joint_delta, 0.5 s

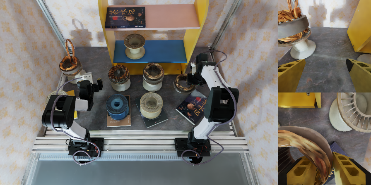R joints -6 97 73 -52 1 -5, 355 -337 104, 23 -3 -97, -1 -100 3, 31. L joints 0 90 22 46 -11 -4, 388 317 88, 91 15 -38, 16 -99 -1, 93. Camera -177 -13 949, 48 1 -87, 0 -100 -1

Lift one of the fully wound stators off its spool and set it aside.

R541512418596476468469
